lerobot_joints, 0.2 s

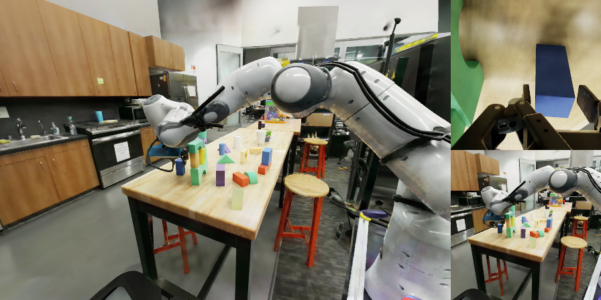R joints 1 50 15 -64 -45 115 87, 804 44 61, 22 -42 -88, 86 51 -3, 52. Camera 146 496 373, 60 -74 -31, -77 -63 0
{"j1.pos": 0.8, "j2.pos": 49.7, "j3.pos": 15.2, "j4.pos": -64.4, "j5.pos": -44.8, "j6.pos": 115.3, "j7.pos": 87.4, "grip.pos": 60}

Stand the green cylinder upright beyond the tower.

{"j1.pos": 1.5, "j2.pos": 50.1, "j3.pos": 14.3, "j4.pos": -64.9, "j5.pos": -46.5, "j6.pos": 117.6, "j7.pos": 89.9, "grip.pos": 88}
